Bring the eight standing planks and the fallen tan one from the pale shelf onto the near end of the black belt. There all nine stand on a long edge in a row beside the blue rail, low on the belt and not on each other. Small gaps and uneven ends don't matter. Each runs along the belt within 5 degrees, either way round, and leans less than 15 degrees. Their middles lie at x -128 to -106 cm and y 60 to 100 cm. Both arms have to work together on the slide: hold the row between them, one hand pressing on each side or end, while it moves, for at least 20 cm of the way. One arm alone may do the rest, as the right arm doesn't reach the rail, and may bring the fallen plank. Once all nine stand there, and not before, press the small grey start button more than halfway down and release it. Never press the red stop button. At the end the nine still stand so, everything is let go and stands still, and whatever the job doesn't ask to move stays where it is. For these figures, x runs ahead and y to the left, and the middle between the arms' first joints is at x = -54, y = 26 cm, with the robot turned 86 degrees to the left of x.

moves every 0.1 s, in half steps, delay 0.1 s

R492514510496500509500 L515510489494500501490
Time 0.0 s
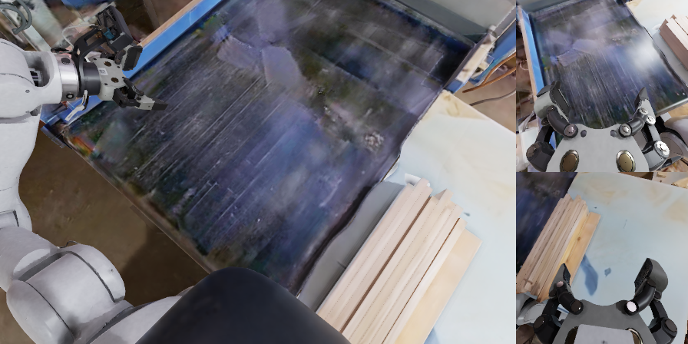C569 R620643212525560576595501468121e555636112 L448632355573555540547501412121e368651282

R485530518495498519500 L527520479490500503490
R478542527492496526500 L542532469487502505481
R476550530489498532500 L549536464482502506486
R474552534487496533500 L552538462482502506479
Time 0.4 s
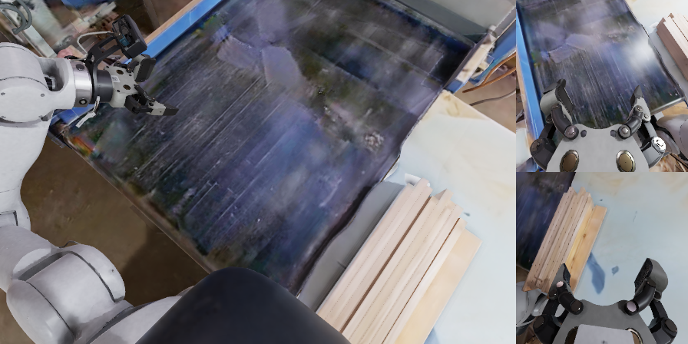C569 R617649216516566573594513468121e558635114 L453636351572559536548495413103e368649283

R474554534489496532500 L550536463483502507486
R475554533490498534500 L549538462483502507479e494466510
R474554531488498535500 L549538462482502506485e494464510
R473552532487496533500 L547540461481502507478
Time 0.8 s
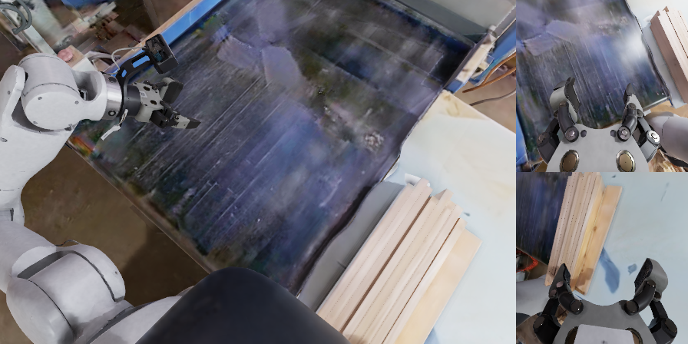C569 R611660223495574567588535468121e567633120 L465644343570566527548484414075e367643286

R474552534489496532500 L548538463483502507485
R474552534489496532500 L549538462483502507479
R474554531487498533500 L549538462482502506486
R474554531489498532500 L549538462482502506479
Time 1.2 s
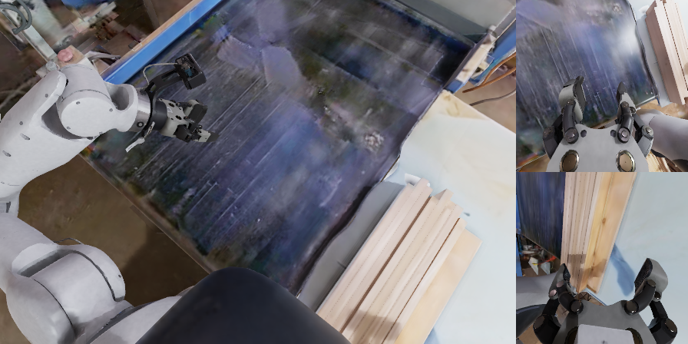C569 R605670230476576561578552466121e575632127 L475651336567572518549475417049e368636290

R473554532490496534500 L547540461483502507485
R472554531488496535500 L547540461483502507479
R476552530488498530500 L545538462483502507486
R485534518492498518500 L528524477489502504492
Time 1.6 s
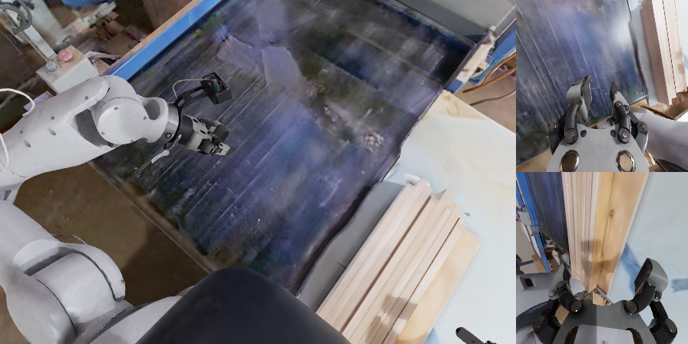C569 R601679235460572556567565464121e581632135 L484657329565575510550468419027e370630295

R486528515493498516500 L521520481490502503486
R487528517492498518500 L524520481490500503487
R484530516492498518500 L524522481491500505492
R489526513495500515500 L520518486493500504500
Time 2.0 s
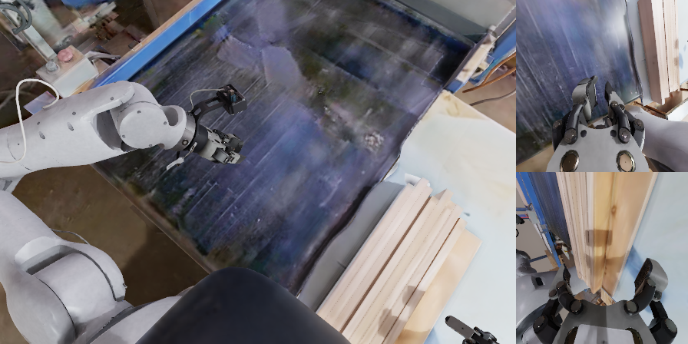C569 R598684239450569552559571461121e585633141 L489661325563577504550463421011e374624299

R492520510495500512500 L515516489493500504489
R492516507496500509500 L511512491495500503490
R492514507497498506500 L509510495
R494512506497498506500 L509508495496500500500
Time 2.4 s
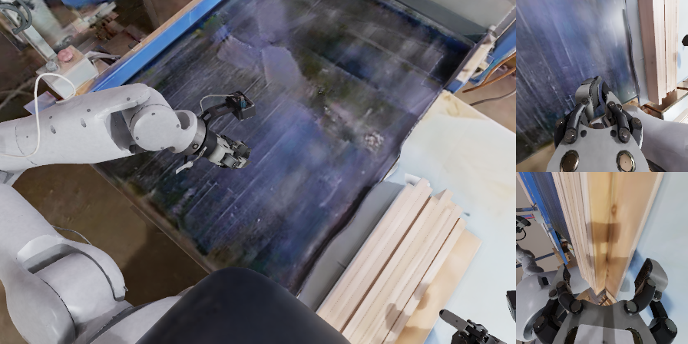C569 R596688241445567550553574460121e586634145 L492664322562578501550461423000e376619302

R496510505497500506500 L508508493
R496510505499500505500 L507508496497500502500
R495510503499500505500 L506508494
R495510503 L505508497
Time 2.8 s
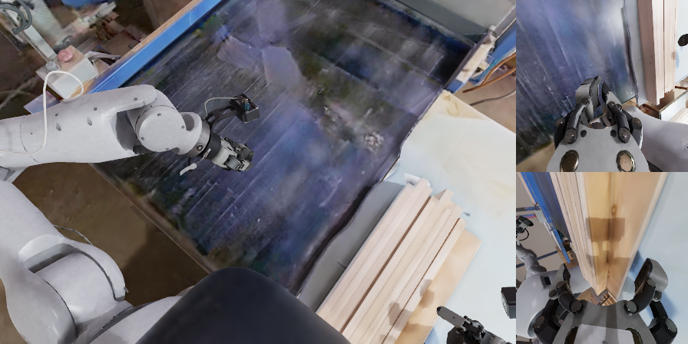C569 R595689242442565549551576459121e587634147 L494665321562579499550460424000e378618303

R498506501 L502506496
L501504497
hold
hold
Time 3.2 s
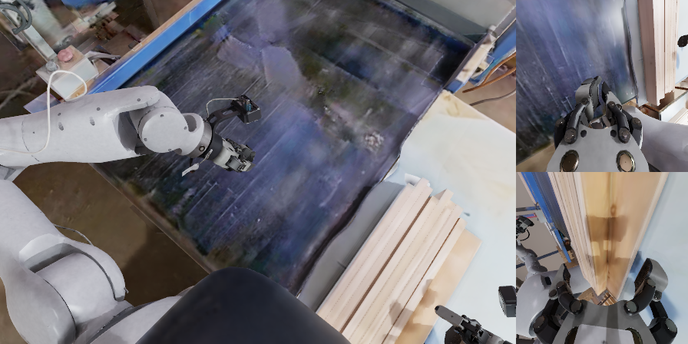C569 R595690243441565549550576459121e588635148 L494666321562579499551460424000e379617304

hold
R491514505499500503500 L508506493496500500500
R482526513 L513510487494500501500
R479528515 L520518486493500504500
R476520514 L525522483491500505500
R475510517 L527524479490500503500
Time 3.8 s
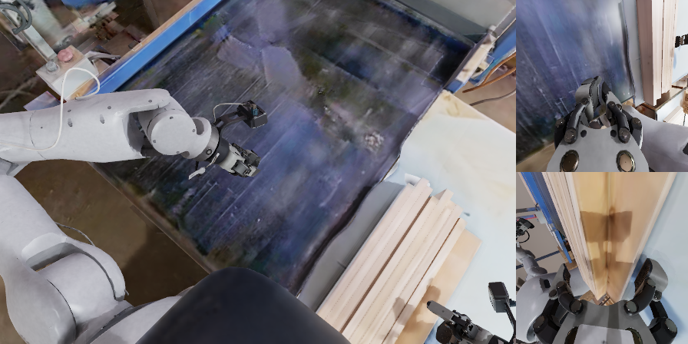C569 R592694245441564549549577459121e588635149 L498668318561579495551457426000e382614306

R473504518 L527524479490500503500
R477500516496498498500 L527524479491500505500
R479498512494498497500 L528522481491500505500
R478494513492498491500 L530520480492500502500
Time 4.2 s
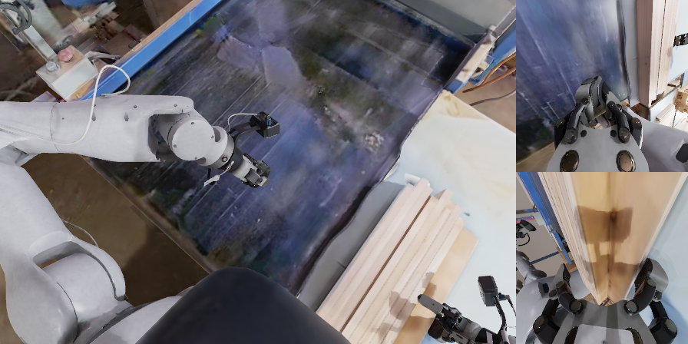C569 R589695248443567547550574455122e588635150 L505673313558580489552452429000e390609311

R479492512490496487500 L531522482492500502500
R479488512490496487500 L530522480490500503500
R480488514490496487500 L530520480490500503500
R481488516492496486500 L530520480492500502500
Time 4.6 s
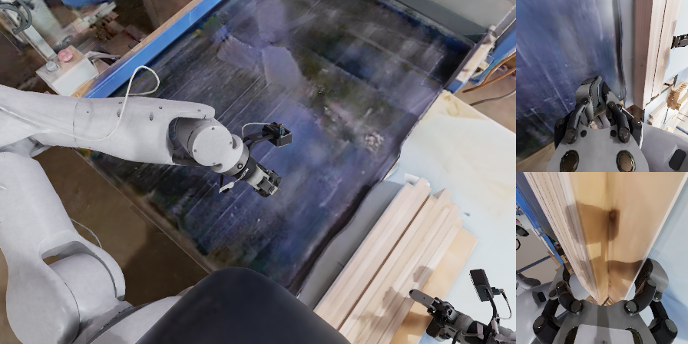C569 R587696249449575541556566449122e589634151 L510677309557581485553449432000e397606314

R480486517492496486500 L530520480492500502500
R480486517492496486500 L530520480492502502500
R480486517491496484500 L532520479492502502500
R478486518489496485500 L532520479490500503500
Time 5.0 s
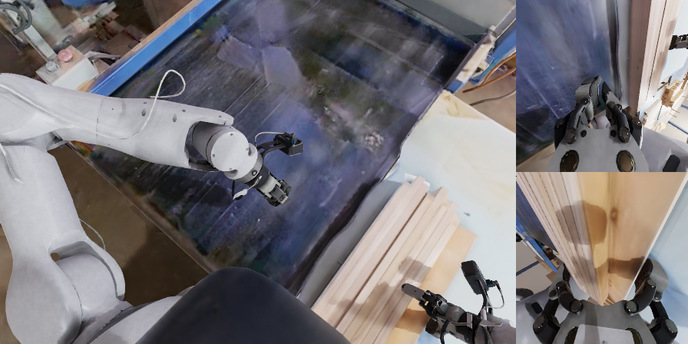C569 R585695251457583534562555444122e590633154 L516681304555581479554446435000e405605317

R475486517490496487500 L532520479489500502500
R475488517490496487500 L533520481491500501500
R476488514489496485500e507476528 L530522480492500502500
R475488517489496485500e508472533 L532520479492500502500
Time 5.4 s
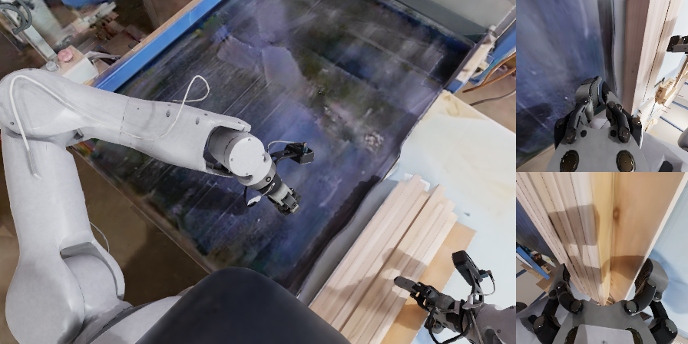C569 R582694253466590527567543440122e591631158 L522686300554580474555443439000e414606320

R475486517489494485500 L532520479490500503500
R472488519489494485500 L532520479490500503500
R470490520489496485500 L532520479491500501500
R467490522490496487500 L532520479491500501500
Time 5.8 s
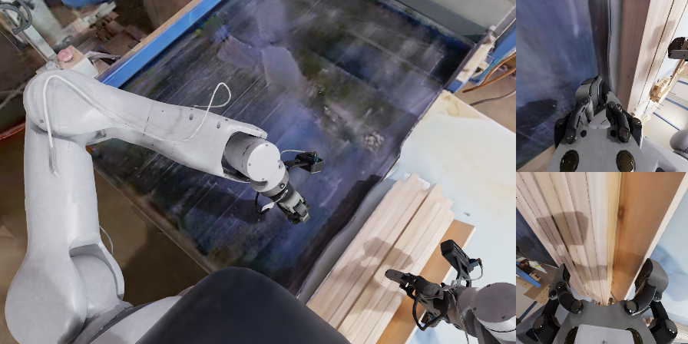C569 R579692256476595519572530437122e592626165 L528690295552579469557440443000e423607321

R463490524491496489500 L532520479490500503500
R463494524494496494500 L533520478492500502500
R464496521495494496500e499470538 L532520479491500501500
R466500520e496470533 L532520479489500502500
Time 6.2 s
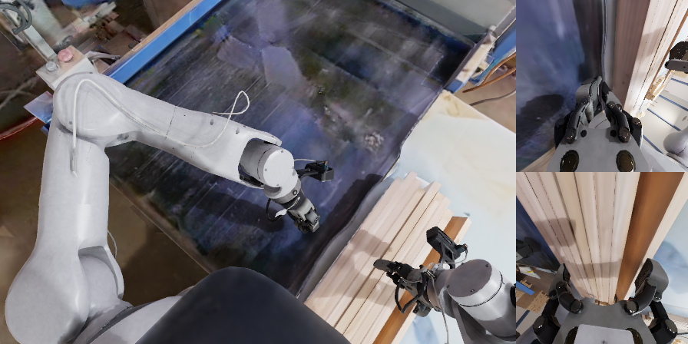C569 R572689262482597514574522437122e593623174 L535695290551578463558437448000e432611322

R471504517 L533520481490500503500
R485494506502500503500 L528516481492500502500e544500495
R499482498504500507500 L523514484494500501500e538494494
R521474485512502512500 L518514492
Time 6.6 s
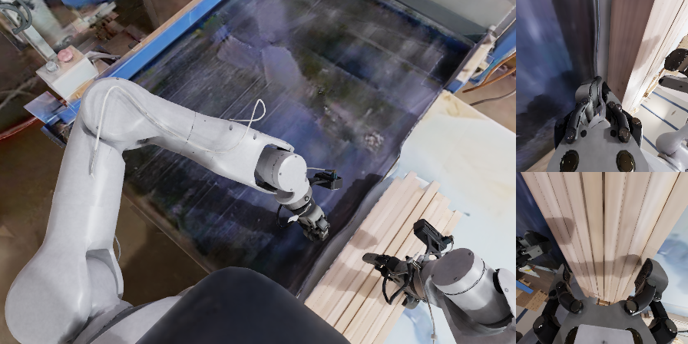C569 R569688263480597513575524438122e593620175 L540699286549576458559435452000e439613322

R536474474516502516500e497498435 L520510491
R538494471517504520500e496508430 L518508487
R536510474517504520500 L520506486
R524532481517504520500 L521508488e529490490
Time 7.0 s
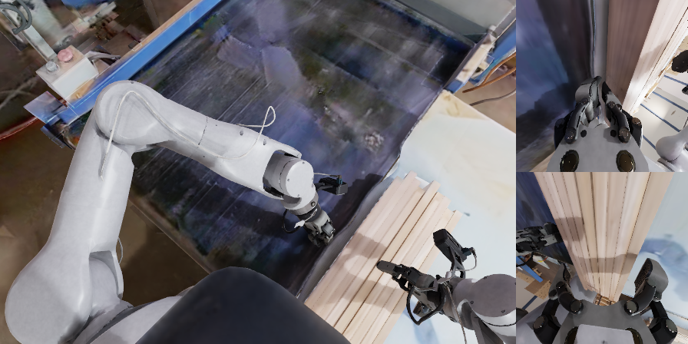C569 R573686260469592524571539442122e592621166 L543701284549576458559435452000e444613321

R515544489517504520500 L518508487e531486489
R505532493508502514500 L510506497
R497526499507504512500 L512502497
R489522509510502513500 L514500496
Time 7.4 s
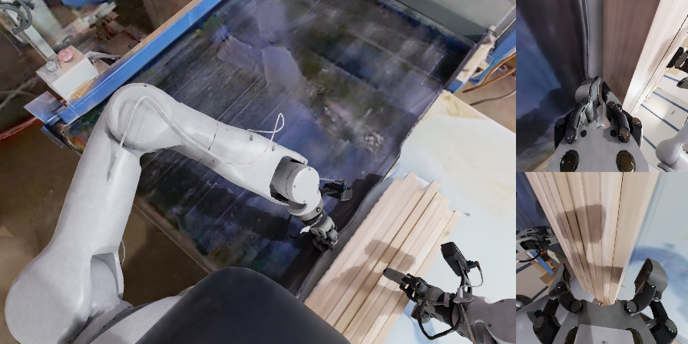C569 R575692258459585533565553446122e592627160 L546702281549576458559435452000e448612319

R493524504507502512500 L512500493
R492512507507500508500 L514500492e520488491
R492502510505502504500 L516498491e523486489
R492498510503502505500 L511498496
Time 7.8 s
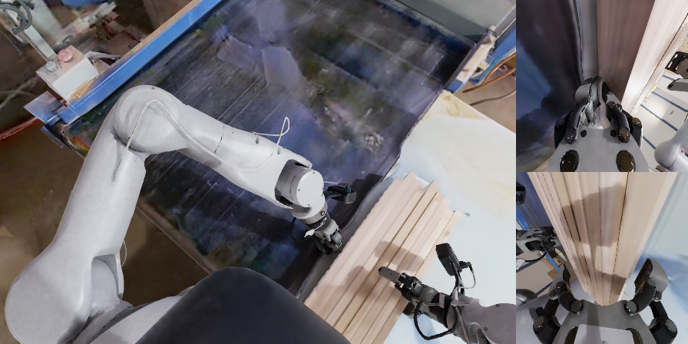C569 R573695260453580537561560448122e591629159 L548703279549576457559435452000e451612318

R491498505 L509498499
R496498505 L509498499
R495496507 L511498498
R492496507 L511498496
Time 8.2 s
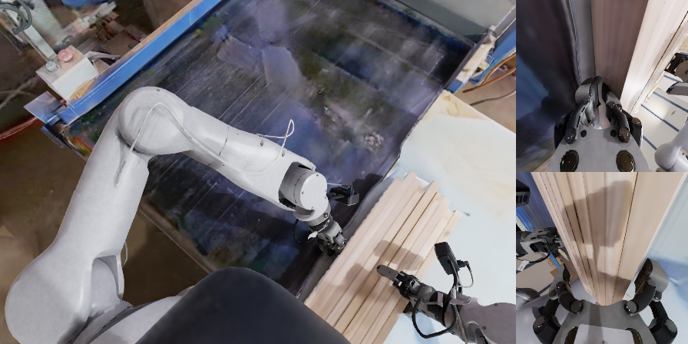C569 R572695261451579538559562449122e592629160 L550703278549577458559436452000e454610317

R492496507 L512496493e517488490
R493496504 L511494491e517486490
R493496504 L511492491
R493496504 L511490491
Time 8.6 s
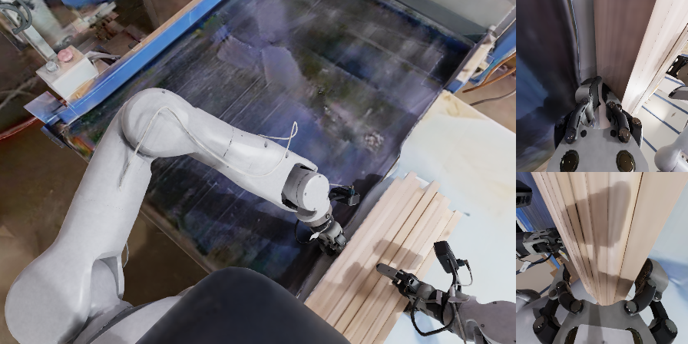C569 R572695261452579538559561448122e592629160 L550704278548577459561437452000e455609316

R493496504 L511490491
R493496504 L509490492
R493496504 L509488492
R493496504 L508488490
R493496504 L509490492
R493496504 L509490492
R493496504 L509488492
R495496503 L509488492
R493496504 L509490492
R493496504 L509490492
R493496504 L509488492
R484492512 L503488498
R474486522 L498490504
R453486539 L478490522
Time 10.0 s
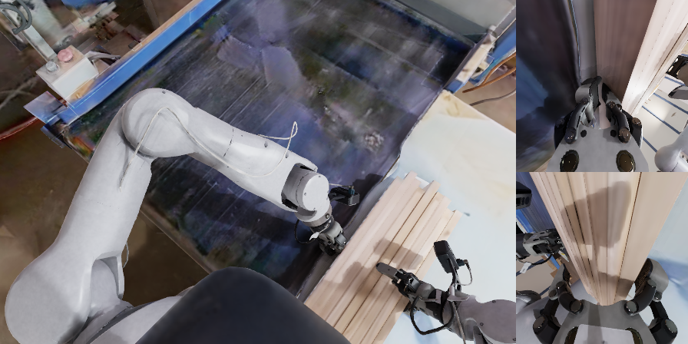C569 R571695263453580538559560446122e592629162 L550704279549577459560436452000e454609317

R439486550504494502500 L460492535
R429488553504492502500 L453492542
R428490551503494501500 L454492541
R426492552503494501500 L455492542
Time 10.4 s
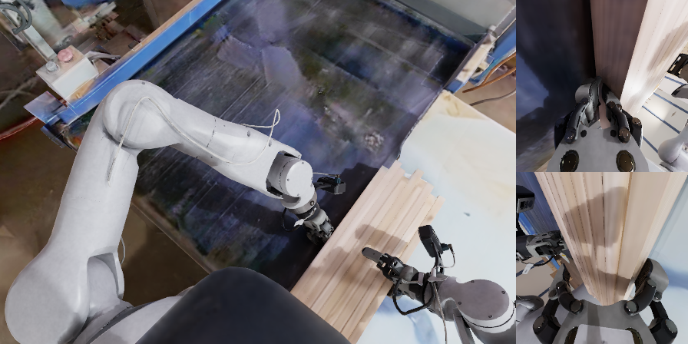C569 R564694271454580539559560447122e593629169 L541704287549577459560436452000e447608319

R425492551502494503500 L454490543
R427494550502494503500 L454490543
R428494551502494503500 L454490541
R429492553504494502500 L454492541
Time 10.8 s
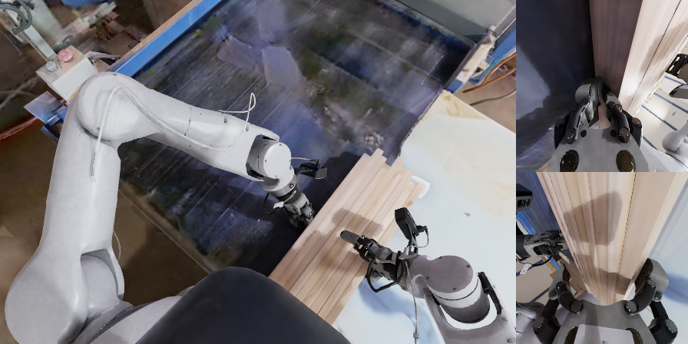C569 R551695282453580538560560447122e593630181 L529704298549577459560436452000e436606321

R429492553504494502500 L454492541498498497500
R428492551502494503500 L455490542
R428492551502496503500 L455490542
R429490553504496502500 L455492542
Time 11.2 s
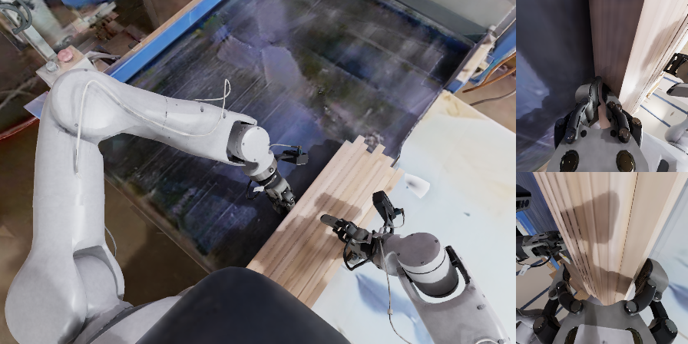C569 R542696290453580538560560447122e591631191 L520704306549577459561436453000e427606321

R428488551504494502500 L456492544
R426488552505494504500 L455492545
R427486554505496504500 L456492547
R427484554502496503500 L456492547
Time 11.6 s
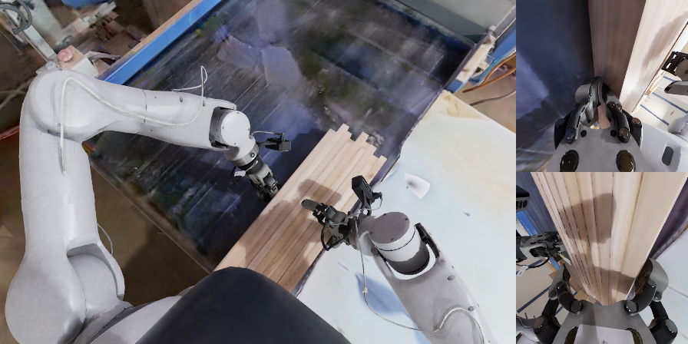C569 R531697300453580537561560448122e587633203 L509704315549577458560436453000e419606321

R426482552502496503500 L455492545e458510495
R427482554505496504500 L455492545e458512495
R426484552505494504500 L455494545
R428484551505496504500 L455494545
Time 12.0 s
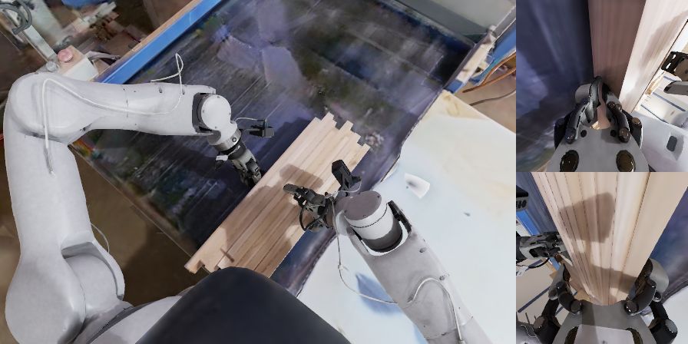C569 R521697310453580537561560448122e581634214 L498704325549577459560436453000e411608320

R426482552505496504500e456488559 L453496546501498497500
R424482552504496502500e451484559 L453496546
R426484552504494502500 L454494543
R425484551504494502500 L455494545
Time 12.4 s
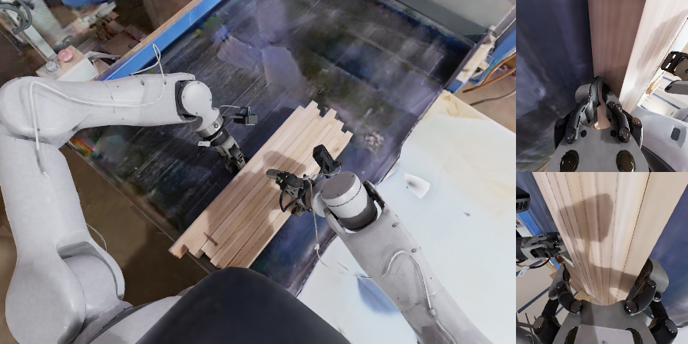C569 R510697320453580537561560448122e573634225 L487704335550576459561435453000e406610319

R425484551504496502500 L455496545
R423484550503496505500 L454496543
R423484550503496505500 L452498544
R423484550503498505500 L452498544
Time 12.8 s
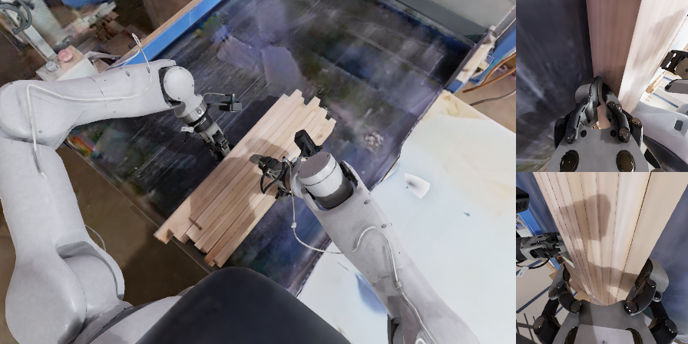C569 R500697329453580537561560448122e561634234 L477703344550576459560435453000e404612318

R422486548505496504500 L452498544
R421486547502496503500 L455498545
R423486547 L455498545
R429488542504496502500 L463498540
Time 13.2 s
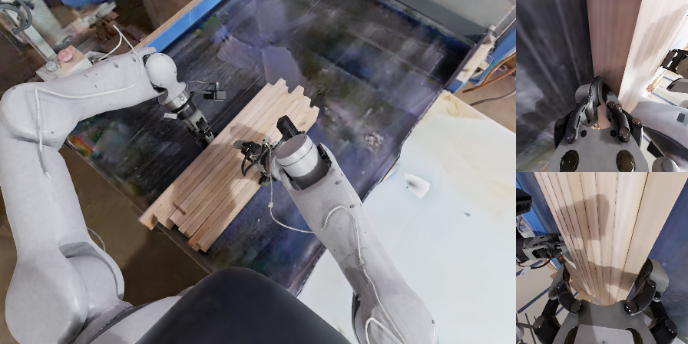C569 R489696339453580537561560448122e547634242 L466703353550576459560435453000e404615319

R439488534505496504500 L471498533
R469492507 L479496524
R497496483502498503500 L483494522500502500500
R524480465 L483476522504502502500
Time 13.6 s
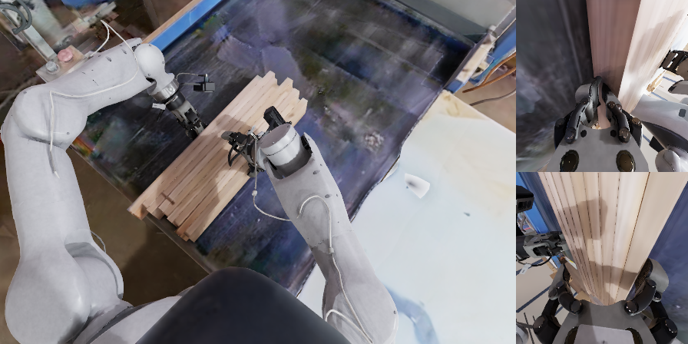C569 R482695344452579538561561450122e538634245 L459703360550576459560435453000e405617320

R545468462 L480462521506500506500
R558436461 L489442513512500512500
R563414456 L500432504518502519500
R564402458 L518424494521502520500e480424474
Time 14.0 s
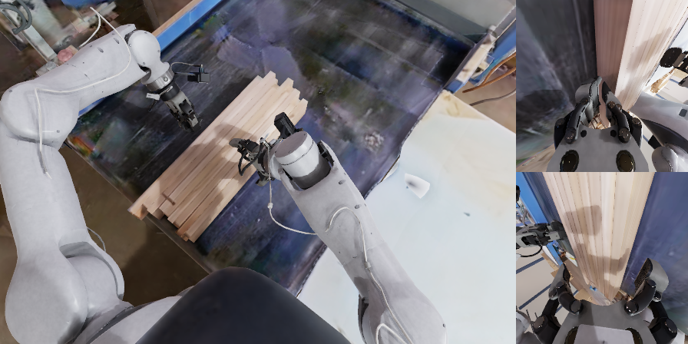C569 R491685334451579537561562450122e554629239 L455694363541584464567446449000e403611318

R562404459 L527426487521502520500e488424472
R537442476e537450472 L515456489513504513500
R515478494e512470488 L509480495505504501500
R508502498
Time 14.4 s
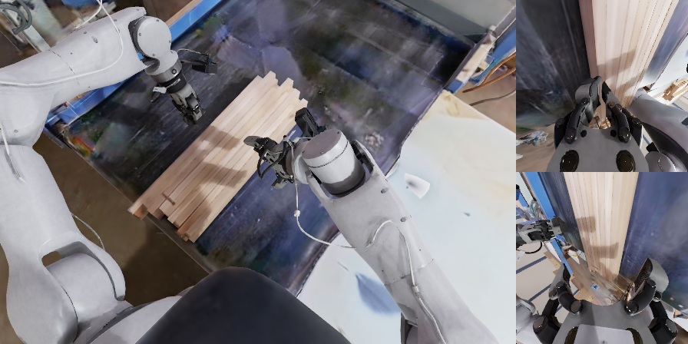C569 R498673329450578538560563450122e563622233 L459685361533590472570457444000e401601314

hold
hold
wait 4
R516500488 L516500488505500509500
R533500474 L532502476511500515500
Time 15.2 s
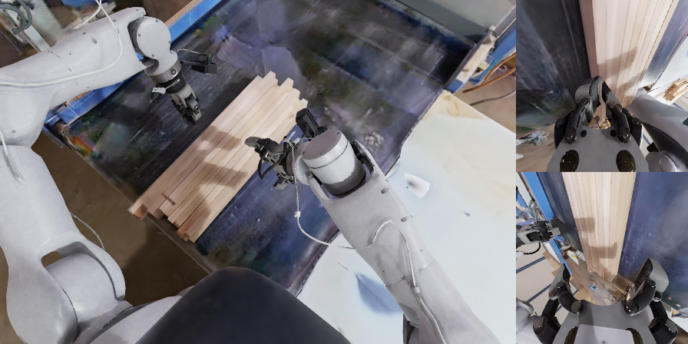C569 R499673328451578538561562450122e564620232 L459685361532591473571458444000e401600314

R550500463 L549498462516504519500
R556498458e546476452 L552498458519502521500
R559498454e546472448 L556496453519504521500
R563498454 L556498453518504522500
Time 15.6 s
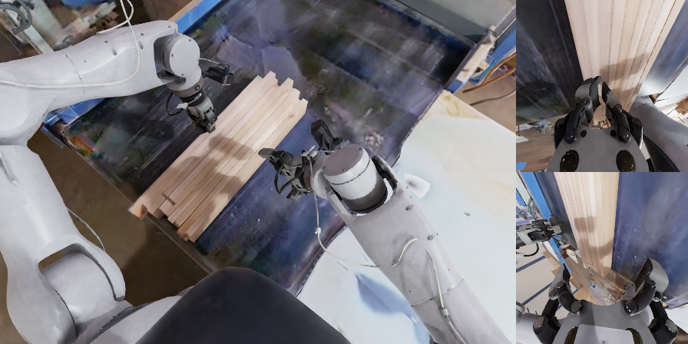C569 R510673319451578538561562451122e573618223 L469685353517598486577478440000e407592312

R560498453 L557498455519504524500
R559500454 L559498454519504524500
R559500454 L558500452518504522500
R559498454e529480443 L558502452518504522500
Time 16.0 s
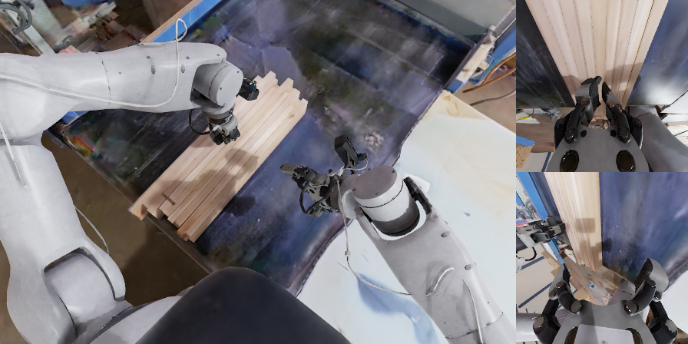C569 R520673311451579538561562450122e580616214 L479685346501600499579498439000e418585311

R559498454e527480443 L556502453518504522500
R559498454 L558502452517504525500
R559498454 L556510453518504527500
R559498454 L557516455520504526500e611504476
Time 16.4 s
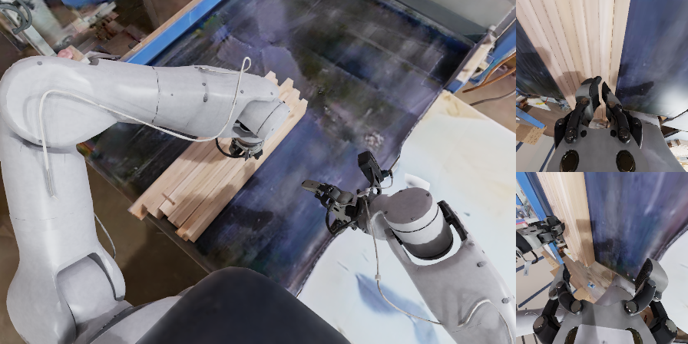C569 R531673302451579538561562450122e586613203 L490685337484598513577520439000e437581308

R559500454 L551532461520502526500
R557500455 L547544461520502526500
R557498455 L530558473517502525500
R559498454 L519568482515502521500e602544461
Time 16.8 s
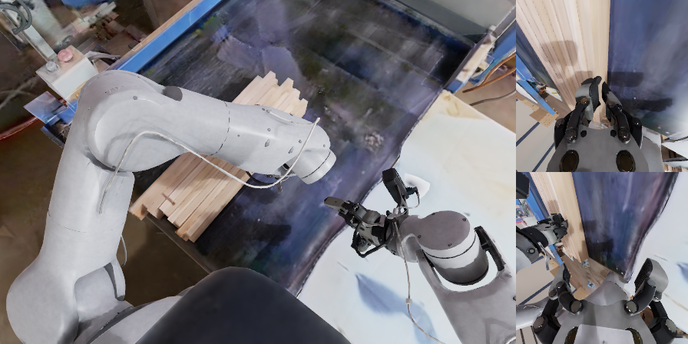C569 R544673291451579537561562450122e590613190 L499693330465589529569546444000e461586301

R559498454 L505572493514502520500e591548461
R557498455 L498570501514502520500
R544498465 L482554513510500513500
R533498474 L469536523505500509500
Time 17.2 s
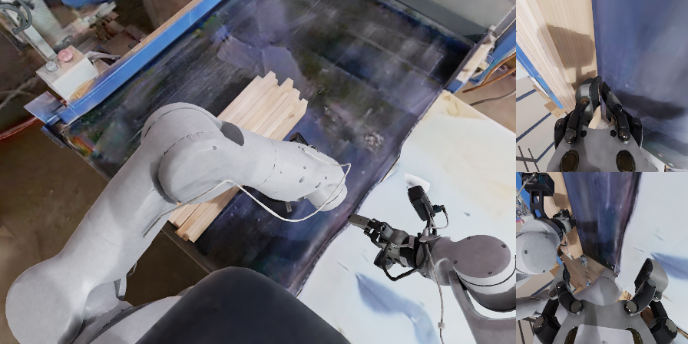C569 R554673283451579538561562450122e591613181 L500704330456582537563558448000e475594296

R527498475 L454516536e501496497
R528498477 L446508543e492484498
R517500485 L463498531
R515500489 L457496537
